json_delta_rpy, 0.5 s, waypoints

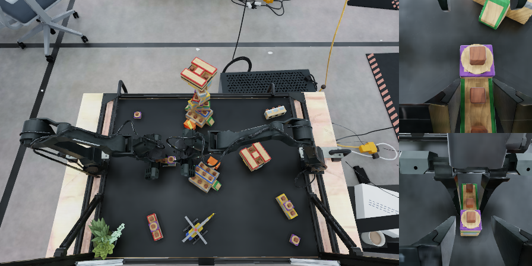R 17 115 92, 1 77 -64, 100 -1 0, 38. L 18 166 29, -1 -63 -77, -100 1 0, 31. Camera -295 17 1010, 41 0 -91, 0 -100 0

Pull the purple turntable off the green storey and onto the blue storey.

{"right": {"position": {"x": 0.4, "y": 14.8, "z": -29.7}, "rotation": {"roll": 0.0, "pitch": 0.0, "yaw": -0.1}, "grip": 0.57}, "left": {"position": {"x": 0.1, "y": -0.1, "z": 0.1}, "grip": 0.00}}
